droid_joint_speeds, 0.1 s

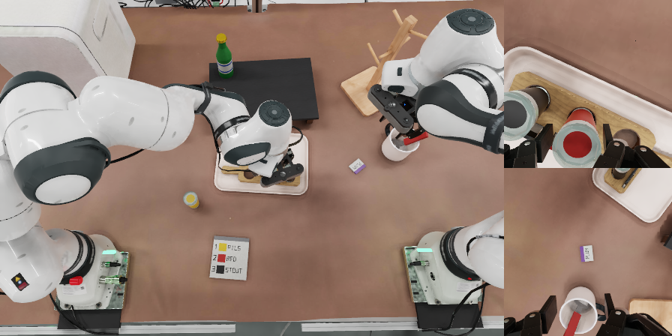R joints 33 -31 -1 -151 -1 120 -90, 307 -335 262, 1 0 -100, 83 56 0, 58. L joints -51 29 -13 -115 9 143 90, 263 -20 54, -2 1 -100, -36 93 2, 58. Camera -96 26 1037, 35 1 -94, -1 -100 -2

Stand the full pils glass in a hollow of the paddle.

[0.00, 0.00, 0.00, 0.00, 0.00, 0.00, 0.00, 0.34, -0.01, 0.01, 0.01, 0.01, -0.01, -0.01, 0.00, 0.33]
